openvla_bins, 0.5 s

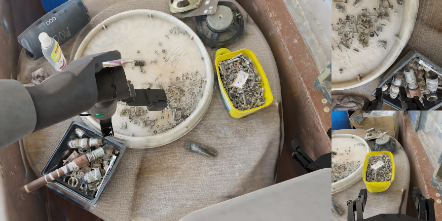R 302 59 713, -27 -76 59, 96 -27 10, 72. L -145 33 836, -14 30 94, 25 93 -26, 27. Camera 915, 0 -33 -94

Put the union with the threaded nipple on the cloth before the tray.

128 128 128 128 128 128 255 95 144 135 118 120 152 93
